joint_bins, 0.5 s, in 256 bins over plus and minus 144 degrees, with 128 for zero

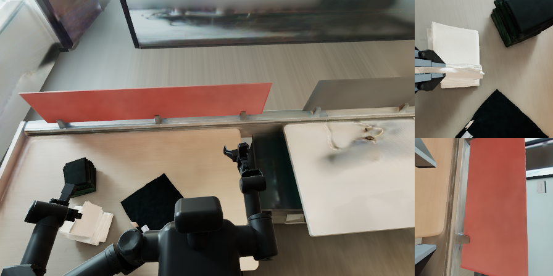R joints -3 -8 0 -117 -9 41 4, 565 -214 229, 95 15 -28, 15 -99 -2, 107. L joints 97 59 92 -118 50 66 -41, 191 598 238, 14 -3 -99, -23 -97 0, 9. Camera -108 -27 1402, 52 -2 -85, -5 -100 0

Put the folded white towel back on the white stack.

128 128 128 128 128 128 128 255 130 134 122 142 124 117 125 0
